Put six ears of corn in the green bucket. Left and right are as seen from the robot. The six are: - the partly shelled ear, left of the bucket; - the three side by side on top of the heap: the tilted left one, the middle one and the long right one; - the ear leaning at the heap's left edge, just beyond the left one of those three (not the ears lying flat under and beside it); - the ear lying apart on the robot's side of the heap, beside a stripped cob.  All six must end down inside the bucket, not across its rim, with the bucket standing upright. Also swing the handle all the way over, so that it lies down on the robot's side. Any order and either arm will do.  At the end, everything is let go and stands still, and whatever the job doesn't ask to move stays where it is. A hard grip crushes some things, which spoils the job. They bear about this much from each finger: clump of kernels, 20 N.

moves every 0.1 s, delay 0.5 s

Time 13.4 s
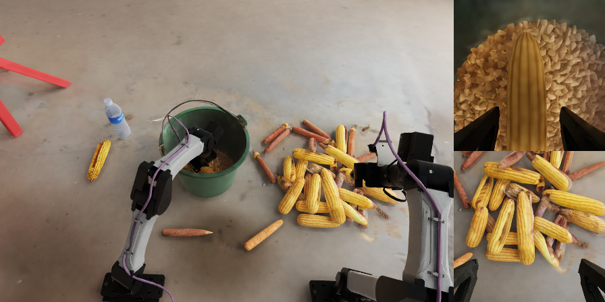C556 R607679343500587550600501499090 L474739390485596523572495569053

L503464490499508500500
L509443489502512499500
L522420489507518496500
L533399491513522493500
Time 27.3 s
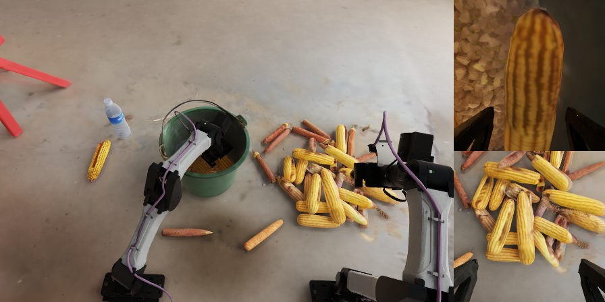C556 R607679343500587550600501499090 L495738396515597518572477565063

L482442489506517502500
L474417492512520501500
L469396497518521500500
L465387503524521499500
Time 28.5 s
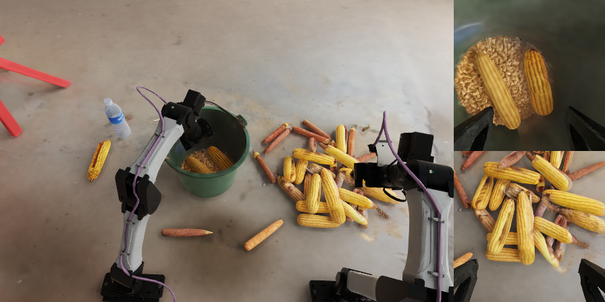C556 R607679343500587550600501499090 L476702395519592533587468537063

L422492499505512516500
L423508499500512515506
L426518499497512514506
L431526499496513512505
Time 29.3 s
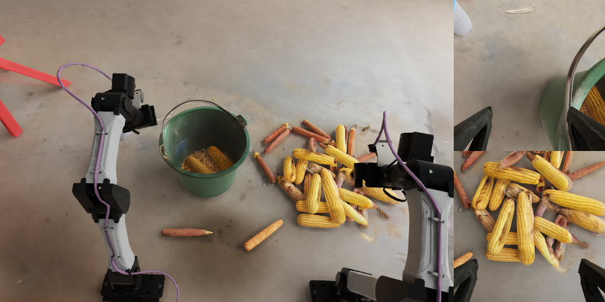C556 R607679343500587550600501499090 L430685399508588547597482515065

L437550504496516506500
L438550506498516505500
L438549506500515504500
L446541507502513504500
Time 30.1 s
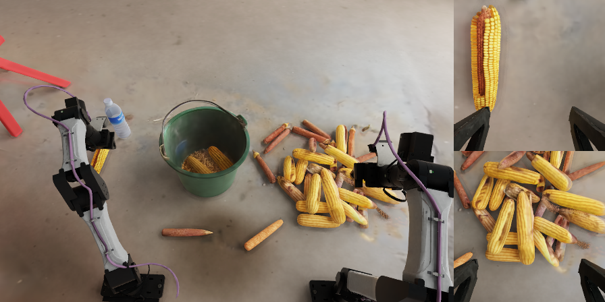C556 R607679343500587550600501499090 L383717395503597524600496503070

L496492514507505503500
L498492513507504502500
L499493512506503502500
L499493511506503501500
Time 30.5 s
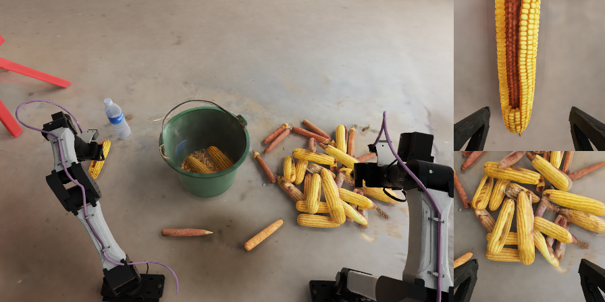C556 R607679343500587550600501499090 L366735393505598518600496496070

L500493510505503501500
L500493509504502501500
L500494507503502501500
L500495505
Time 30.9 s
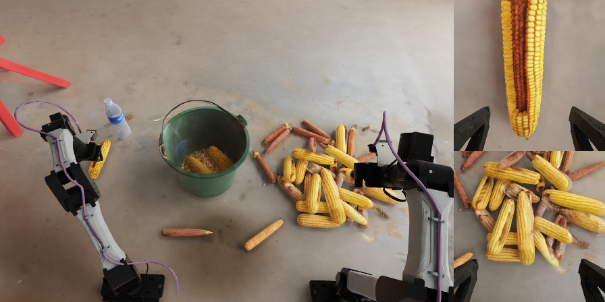C556 R607679343500587550600501499090 L364735393504598520600497493070

L501499502
hold
hold
L500507502
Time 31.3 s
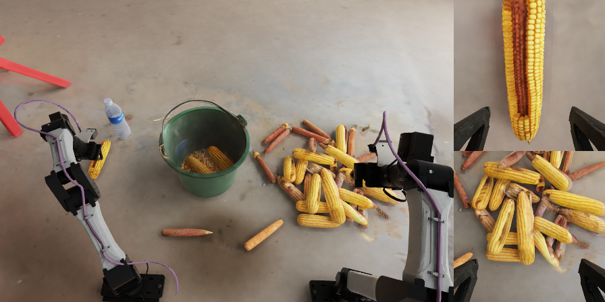C556 R607679343500587550600501499090 L364735395504597522600498492070

L498514504
L497528507500499500500
L496539510
L497545510
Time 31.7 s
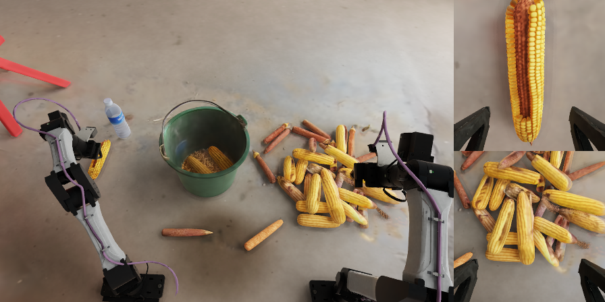C556 R607679343500587550600501499090 L364733396504597524600499491070

L498546511
L500539509
L501530508
L503518505500498500495
L503510502500498500495
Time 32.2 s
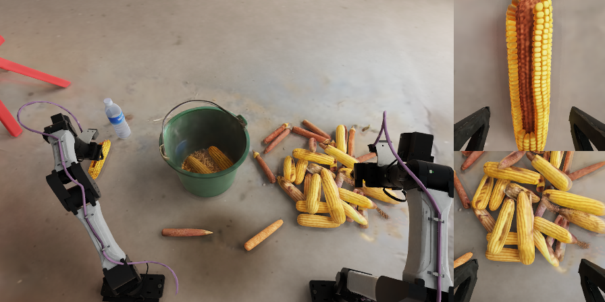C556 R607679343500587550600501499090 L363738398503597525600499491070

L503507500499498500494
L503506498499498499494
L503505498499498499494
L504505497498499499494
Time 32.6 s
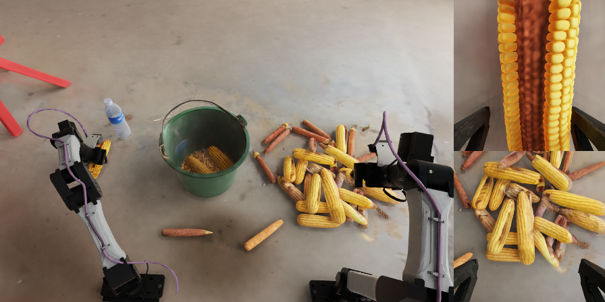C556 R607679343500587550600501499090 L362751400504597524600499490070

L503503498498499500494
L502501499499499500494
L501501498499499500494
L501501498499500500494
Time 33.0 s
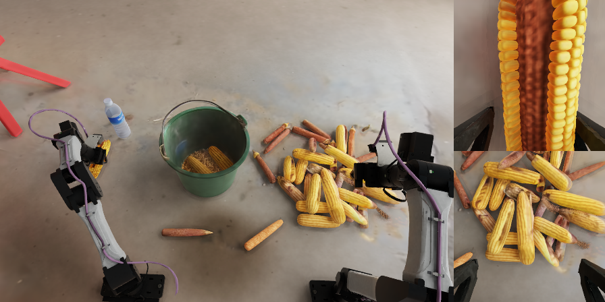C556 R607679343500587550600501499090 L362752401503597526600499491061

L501501497499500500494
L501501497499500500494
L500501497499500500494
L500501497499500500494
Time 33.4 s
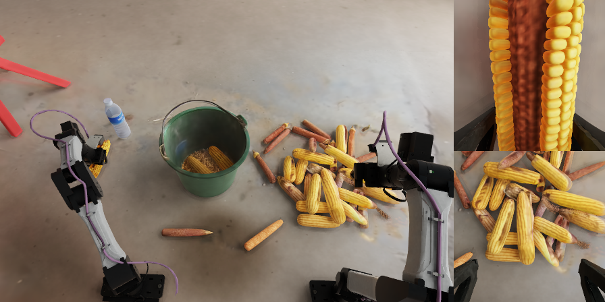C556 R607679343500587550600501499090 L362753401503597525600499492053

L500501497499500500495
L500501497499500500495
R498505502499503501500 L501495495498499499507
R497510505497507503500 L502488492498498498500
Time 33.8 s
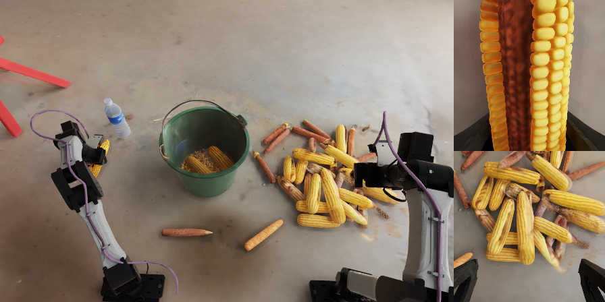C556 R607679343500587550600501499090 L363753402503597525600499492048

R489526511493511504500 L506474485497497497500
R483541516488514505500 L510459480496497497500
R474557520485516504492 L522438472496498496500
R470565523483519503492 L530418470498500497500
R468566522485520500485 L539401479504503500500
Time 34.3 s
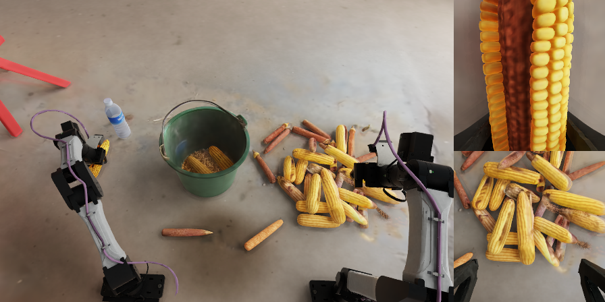C556 R607679343500587549600501498090 L363753402503597525600499492048

R468565521487520497485 L545393489509505503500
R474556516490517495485 L553397497512508504500
R479547513493515494492 L558407499512510504500
R488532509496511495500 L560417501513511504500
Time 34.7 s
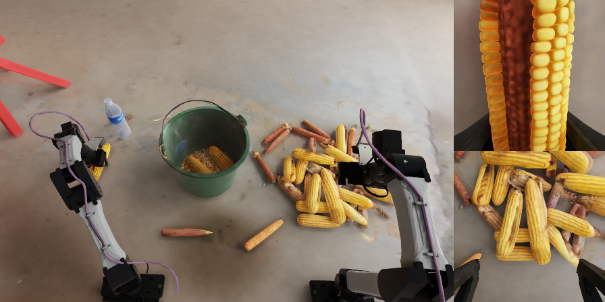C556 R599693347499593536599505490084 L367750394508598516600493495048

R493522504497508495500 L560421502515512504500
R499512501498505496500 L560421504518512505500
R502508499498504496500 L561418505521513505500
R504505498498503497500 L562418507523513505500
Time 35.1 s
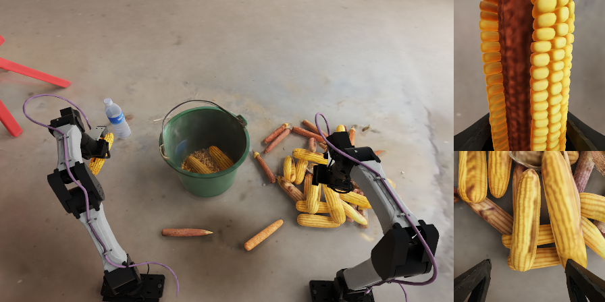C556 R586714353503598519597501477064 L381723391507598521599495489048

R505505497498502497500 L563418508525514504500
R504504497498501497500 L563417510527514503500
R504504497498501497500 L564415511529514503500
R503504497498501498500 L566415512530514501500
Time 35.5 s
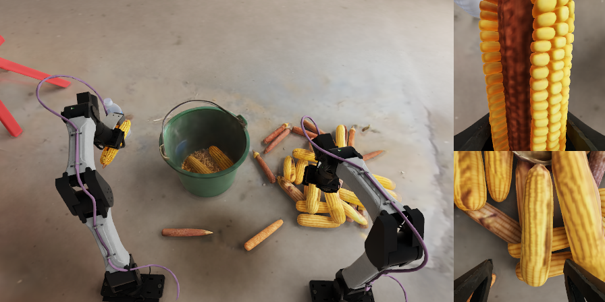C556 R582720355507598516596498471063 L402705392508595529597500474048

R502503497 L569417513531514500500
R501502497 L573425514530514498500
R501501498 L576433514528514496500
L575452513522513495500
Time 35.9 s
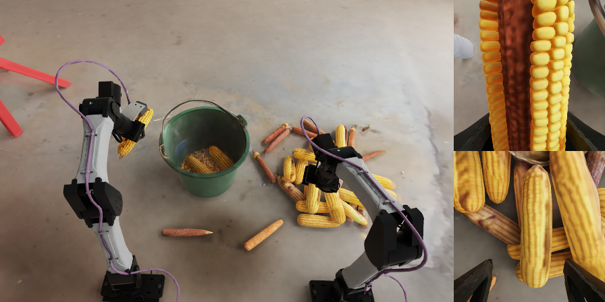C556 R583720355508598516595498470063 L424691394512591540591506458048

L573470515517512495500
L558494516510509496500
L545510516505506498500
L526507514504503498500
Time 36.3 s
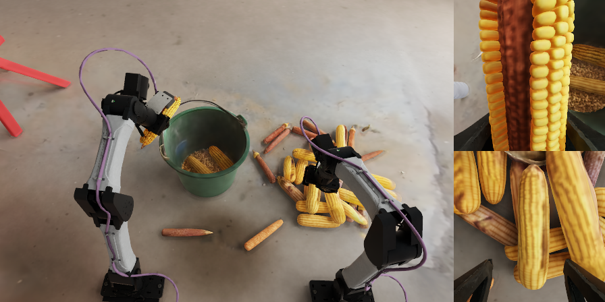C556 R583721355509598515595496469063 L449678395521583551581514444048

L515499512506501498500
L506486513509500497500
L503479513510499497500
L502474513511499496500
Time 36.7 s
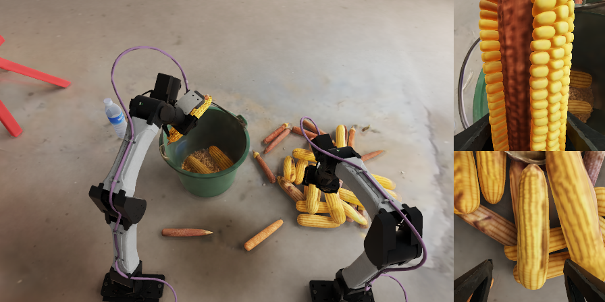C556 R583721355509598515595496469063 L473677394531580552572516432048

L502473513511499496500
L502473513512500496500
L502473513512500496500
L502474512511500496500
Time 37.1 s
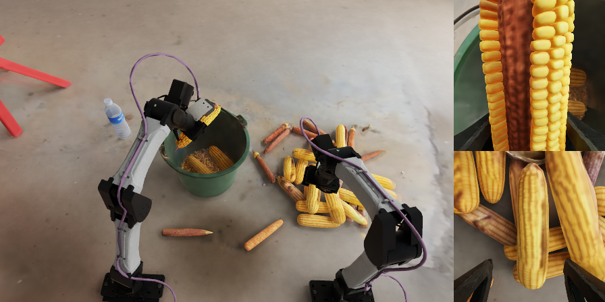C556 R583721355509598515595496469063 L477685394531583546570513430048

L502477508509500497500
L501481504506500498500
L500488501504500499500
L499494499
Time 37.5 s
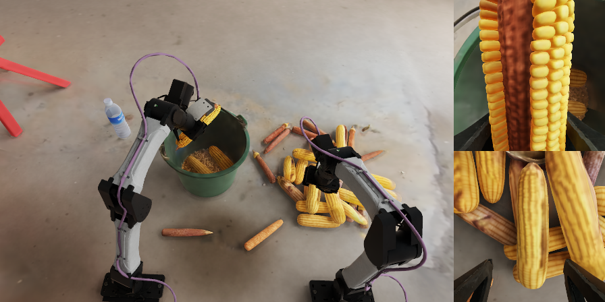C556 R583721355509598515595496469063 L478684395531583547570513430048

L499499498
L498500497
L499500497
L499500497
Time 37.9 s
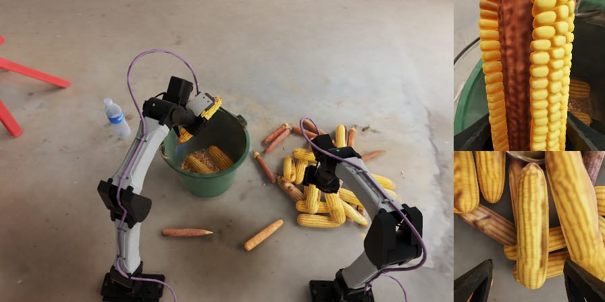C556 R583721355509598515595496469063 L479679398534578553571516431048

L499499497
L499499498
hold
hold
hold
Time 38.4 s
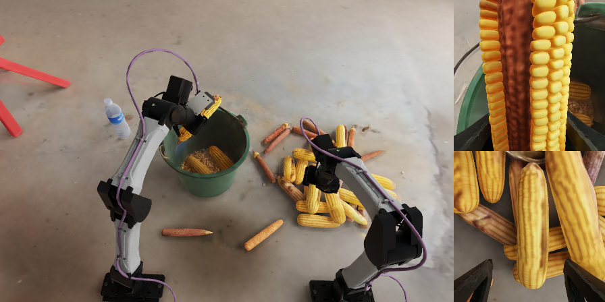C556 R583721355509598515595496469063 L479679398534577554571517432048

hold
L500502499
hold
hold
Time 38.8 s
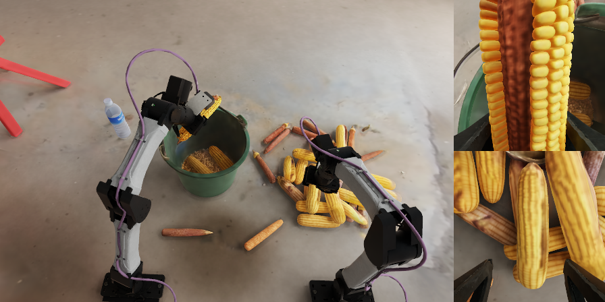C556 R583721355509598515595496469063 L479678398534577554571517432048

hold
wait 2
L504504501
L507508501499501500500
L509526497494501501500
